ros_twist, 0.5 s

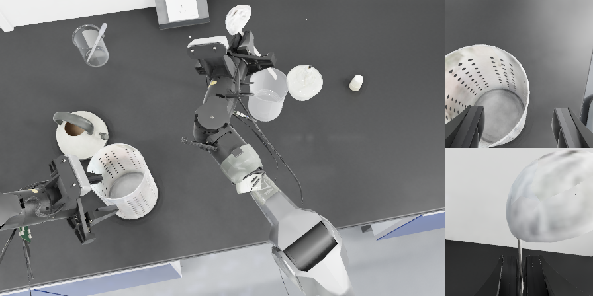R 601 -193 305, 88 -46 -13, -35 -81 48, 2. L 361 123 222, 23 -65 -72, -95 -29 -4, 49. Camera 98 -55 990, 38 -7 -92, -19 -98 0

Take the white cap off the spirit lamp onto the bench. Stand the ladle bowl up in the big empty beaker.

right_twist: {linear: {x: 0.000, y: 0.000, z: 0.000}, angular: {x: 0.00, y: 0.00, z: 0.00}}
right_gripper: {position: 0.000}
left_twist: {linear: {x: 0.002, y: 0.001, z: 0.003}, angular: {x: 0.00, y: 0.00, z: 0.00}}
left_gripper: {position: 0.050}
